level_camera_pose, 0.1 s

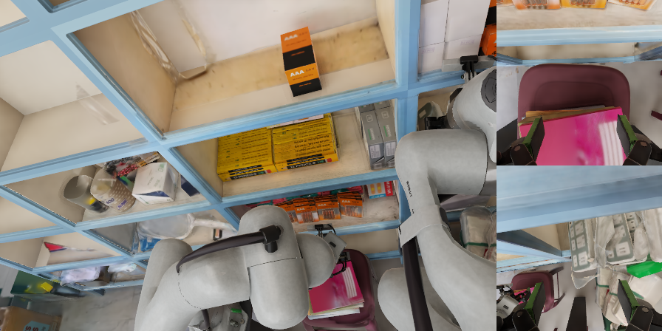R 215 722 484, 4 88 48, 99 3 -13, 87. L -148 1274 410, 1 95 33, 100 -1 0, 88. Camera 1006, -28 79 54, 94 33 0
R554680371504588548599503487087 L463818353501595533600499500088

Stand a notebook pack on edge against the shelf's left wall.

L463827359501594534600500497088
